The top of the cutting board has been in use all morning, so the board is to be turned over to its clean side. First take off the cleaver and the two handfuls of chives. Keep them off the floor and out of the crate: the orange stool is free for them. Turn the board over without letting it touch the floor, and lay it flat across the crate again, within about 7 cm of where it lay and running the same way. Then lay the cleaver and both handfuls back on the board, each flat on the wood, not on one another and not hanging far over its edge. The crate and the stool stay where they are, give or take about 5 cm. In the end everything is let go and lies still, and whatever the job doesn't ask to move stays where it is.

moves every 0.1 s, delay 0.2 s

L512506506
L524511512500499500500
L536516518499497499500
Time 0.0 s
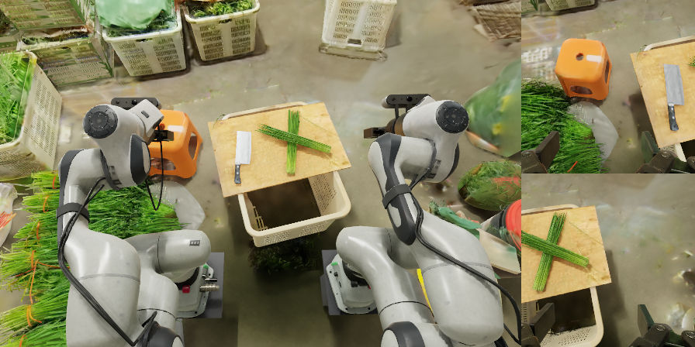C563 R601702389501588548600498502088e586657237 L419701384496588548600502504088e443657234

L544520522499496498500
L546521524498495497500
L546521524498494497500
L545521524498492496500
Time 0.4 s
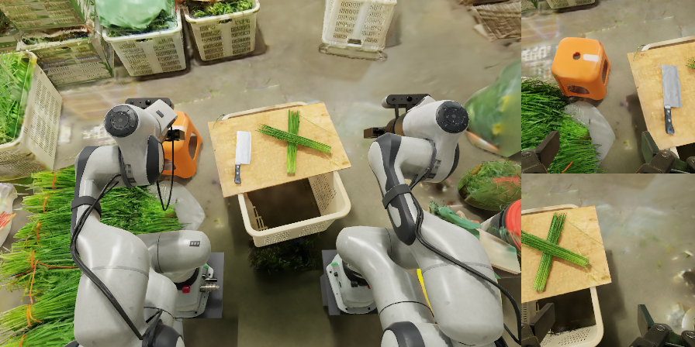C563 R601702389501588548600498502088e586657237 L429706387494588547600503508088e443654236

L545520524497490496500
L545519524497489495500
L546517525497489495500
L546516526496489495500
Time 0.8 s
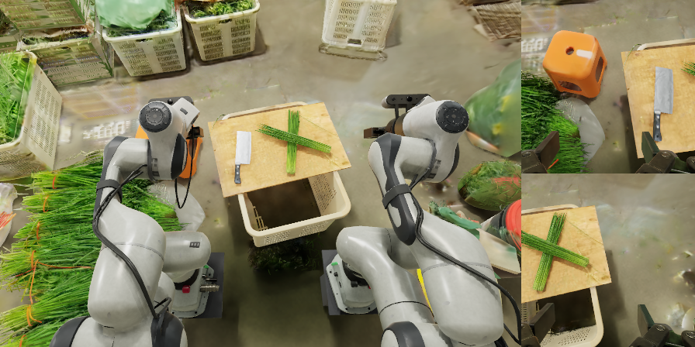C563 R601702389501588548600498502088e586657237 L441713393491589544598501517088e445648243

L546516527496488495500
L545517527496488495500
L543517528496488495500
L542518528496488495500
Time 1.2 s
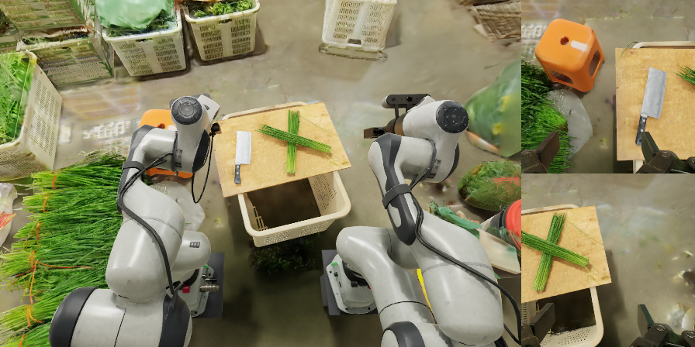C563 R601702389501588548600498502088e586657237 L454718398489591541596499528088e448641253

L541518529496487495500
L542518529496487495500
L542517529496487495500
L542517529496487495500
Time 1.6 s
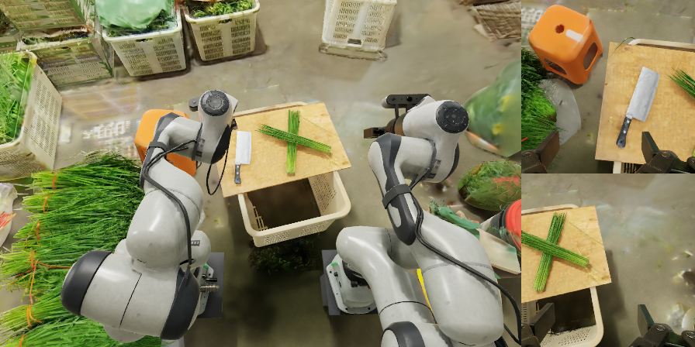C563 R601702389501588548600498502088e586657237 L466724403487592536592498539088e452636265

L542517529496488495500
L541517529496488496500
L540517529496488497500
L540517529496488497500
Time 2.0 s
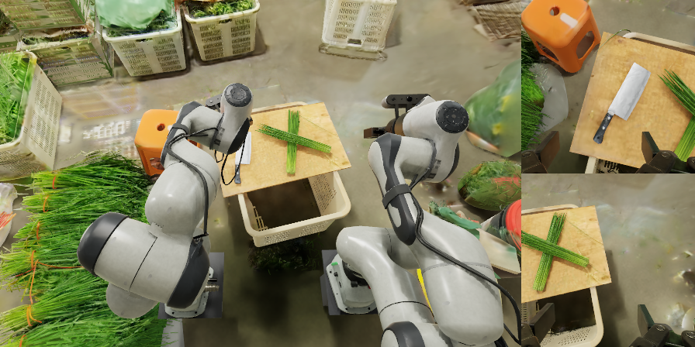C563 R601702389501588548600498502088e586657237 L479730408487594531586495551088e455632279

L540518528496488497500
L540518527495488496500
L540518527495488496500
L541518528495487496500
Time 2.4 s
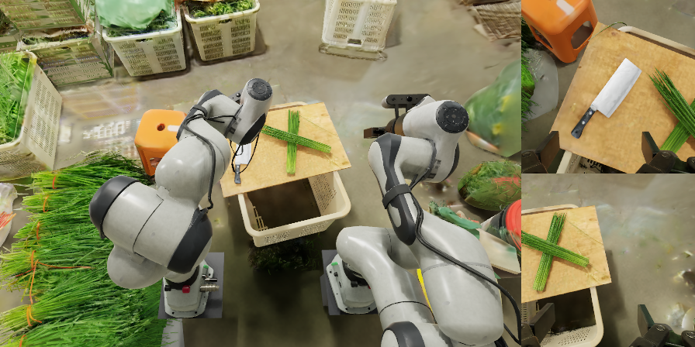C563 R601702389501588548600498502088e586657237 L491736414485595527580495560088e454630296

L542518528495487495500
L544519528494487494500
L545521528494488494500
L545523526494488495500
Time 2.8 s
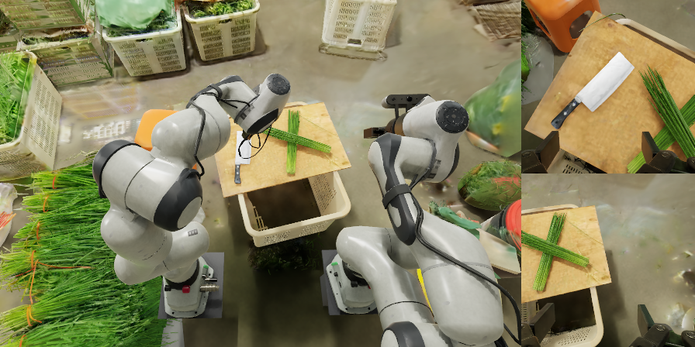C563 R601702389501588548600498502088e586657237 L502741420484596523571495570088e448632316

L546524525494488496500
L545525525495488497500
L543524525495488498500
L542523526496488498500
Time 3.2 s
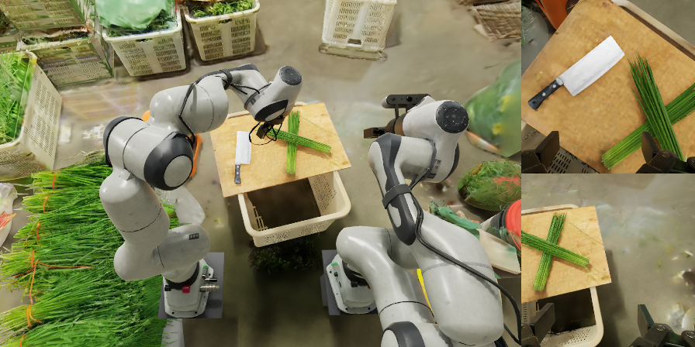C563 R601702389501588548600498502088e586657237 L515748425487598516562495578088e444639336

L541523527497488499500
L541523527497488499500
L540524527497487499500
L540526527497488499500
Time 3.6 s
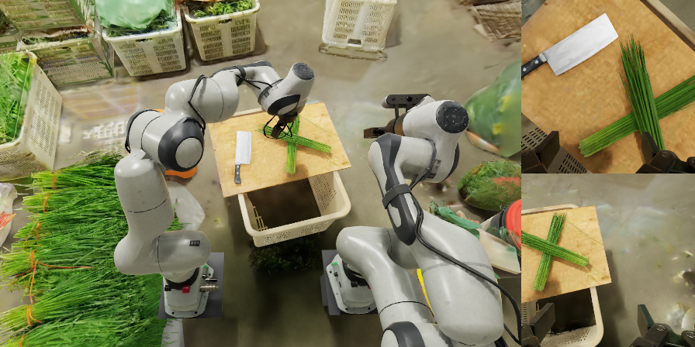C563 R601702389501588548600498502088e586657237 L527755430489599510552497585088e449650350

L539527527498488499500
L538529527498489500500
L537530526498490500500
L527521521499493501500
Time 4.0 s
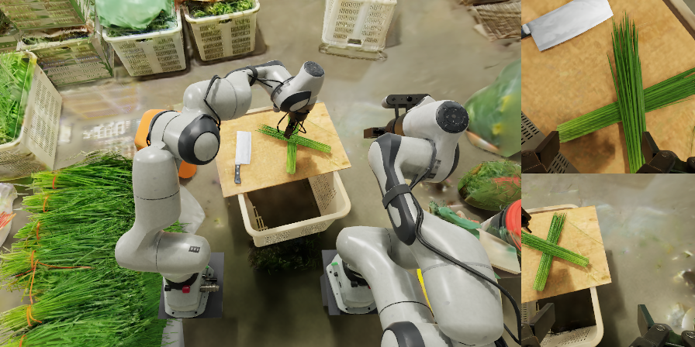C563 R601702389501588548600498502088e586657237 L538763435491599505542499591088e456661358

L523521519500495501500
L519519518501496501500
L517518517501496502500
L512513514501497502500
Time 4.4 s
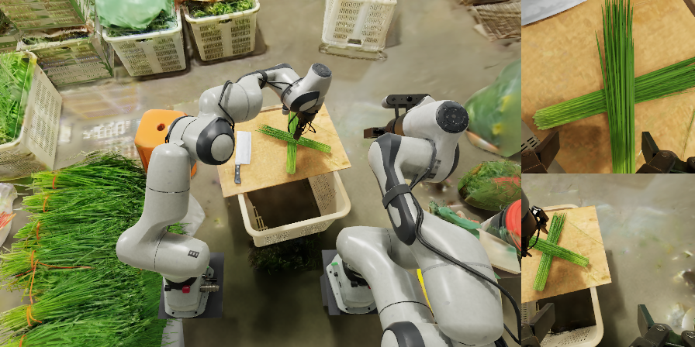C563 R601702389501588548600498502088e586657237 L546770439492600502537501593088e464671363

L510512512501498502500
L507512510502499502500
L504511509502499503500
L503510509502499503500
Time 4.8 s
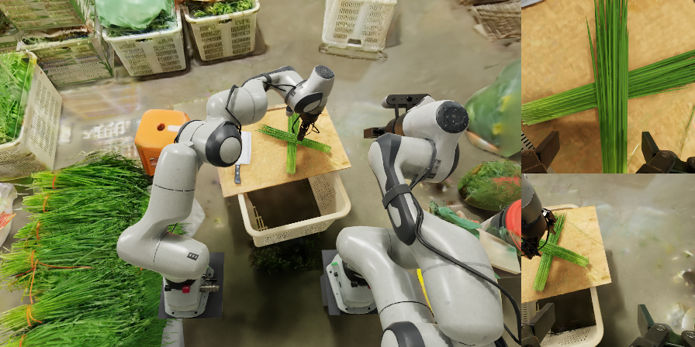C563 R601702389501588548600498502088e586657237 L550775441493600501536501593088e467677364

L503509508502499502500
L504508508502499502500
L503508508502499502500
L504508508503499502500
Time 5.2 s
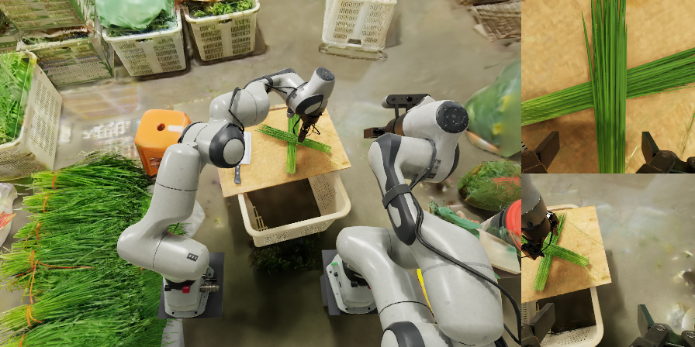C563 R601702389501588548600498502088e586657237 L550778441492600501535502594088e469680365

L503506508503499502500
L503503507503500502500
L502501507503500502500
L502500508503500502500
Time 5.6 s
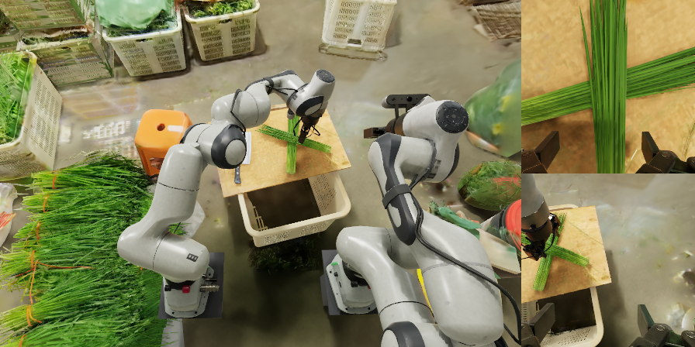C563 R601702389501588548600498502088e586657237 L551780442492600501535502594088e470681365

L501499508503500502500
L501500507503499502500
L502500505
L501500503
